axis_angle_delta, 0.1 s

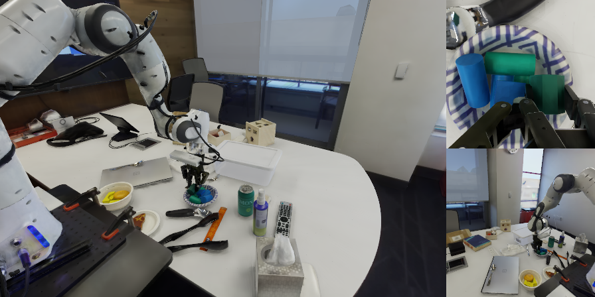R 522 -90 53, -26 1 -97, -2 100 2, 37. Camera -61 -624 649, 75 48 -46, 52 -85 -2

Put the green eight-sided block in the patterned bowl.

position: 0.1 -0.4 0.2; rotation: -1.00 0.05 0.06 1.4; gripper: 0.1
